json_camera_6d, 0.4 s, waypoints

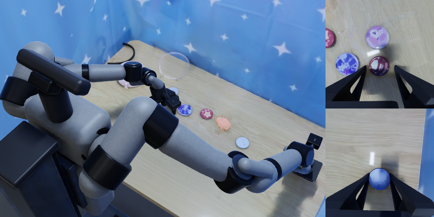R 475 207 1317, 23 26 94, 87 39 -32, 49. L 12 29 1461, 25 83 50, -80 46 -38, 71. Camera 1177, 0 -62 -78
{"right": {"position": [0.475, 0.207, 1.317], "rotation": [0.446, -0.885, 0.134, 0.865, 0.388, -0.317], "gripper": 0.049}, "left": {"position": [0.012, 0.029, 1.461], "rotation": [0.543, 0.307, -0.781, -0.803, 0.462, -0.376], "gripper": 0.071}}

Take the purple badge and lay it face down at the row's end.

{"right": {"position": [0.473, 0.208, 1.320], "rotation": [0.445, -0.886, 0.127, 0.868, 0.392, -0.304], "gripper": 0.006}, "left": {"position": [0.016, 0.032, 1.462], "rotation": [0.538, 0.296, -0.789, -0.803, 0.465, -0.373], "gripper": 0.072}}
